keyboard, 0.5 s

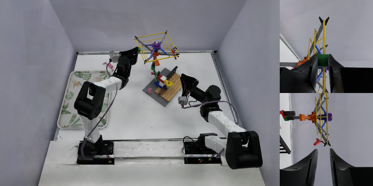R 235 708 505, -77 0 63, 0 -100 -1, 24. L -26 694 704, 11 -1 99, 1 -100 -1, 18. Camera 959, 0 87 50, 100 0 0

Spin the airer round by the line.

L> a16 f6 s36 k1 q13 x13
